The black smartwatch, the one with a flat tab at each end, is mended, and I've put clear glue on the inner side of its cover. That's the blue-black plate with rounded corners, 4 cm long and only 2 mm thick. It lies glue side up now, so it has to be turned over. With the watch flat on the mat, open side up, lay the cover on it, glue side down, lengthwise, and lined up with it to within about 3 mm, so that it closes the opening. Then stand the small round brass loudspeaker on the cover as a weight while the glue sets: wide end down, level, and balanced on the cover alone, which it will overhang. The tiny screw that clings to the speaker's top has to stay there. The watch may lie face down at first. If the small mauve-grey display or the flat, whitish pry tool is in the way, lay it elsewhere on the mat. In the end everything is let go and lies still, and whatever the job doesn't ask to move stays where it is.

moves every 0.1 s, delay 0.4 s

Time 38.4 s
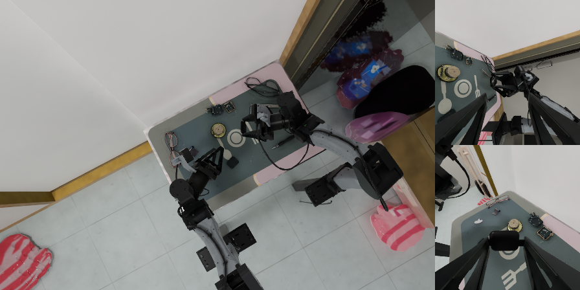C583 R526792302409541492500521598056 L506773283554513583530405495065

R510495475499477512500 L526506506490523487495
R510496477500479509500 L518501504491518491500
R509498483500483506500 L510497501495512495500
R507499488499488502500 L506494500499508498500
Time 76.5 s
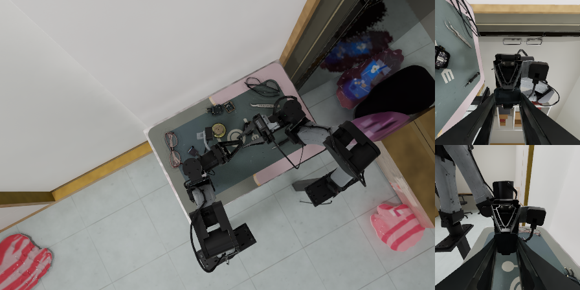C583 R523782287413501450450501587033 L524782288587500550499400502040

L500500500500500500511
hold
hold
hold
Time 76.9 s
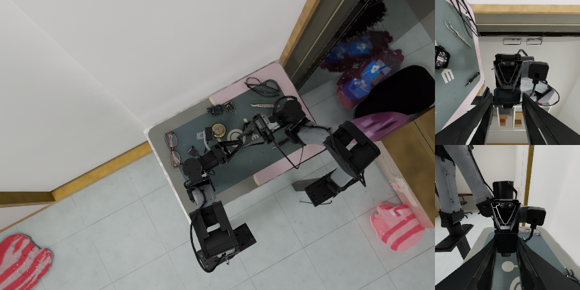C583 R523782287413501450450501587033 L524782288587500550499400502052

L491500494500499500500
L481500489
R506501504501502500500 L474496483502490503500
R512502508502503500500 L474494479504484506500
R513505510506509499500 L476490478509480512500
R513510509510513498500 L475492483510477516500
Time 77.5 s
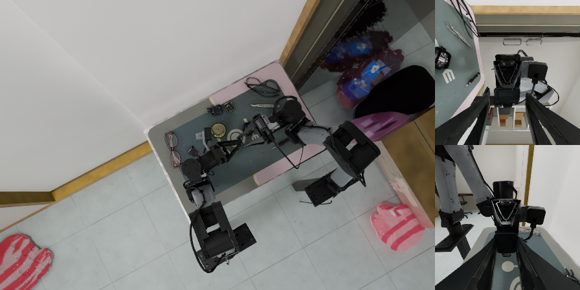C583 R523782287413501450450501587033 L522782288586500551499400501058

R512513507517515497500 L474496487508476519500
R511515510522516496500 L474498488507476521500
R510516512526515494500 L473499489505477524500
R510517513528513491500 L472501489502478525500
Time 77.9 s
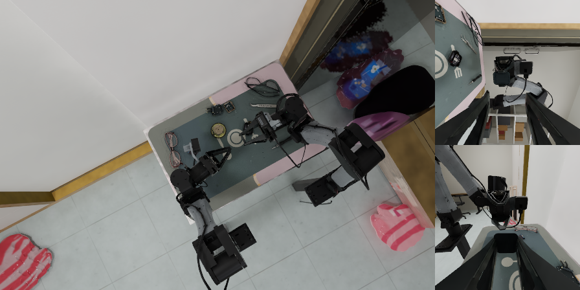C583 R525782290411504454454504589033 L513778281577503564502400503058

R510518515530510488500 L469499490500479528500
R508514517532507486500 L465492491499481532500
R506509520536503484500 L462487491497482536500
R506509520537499482500 L460487490494483538500
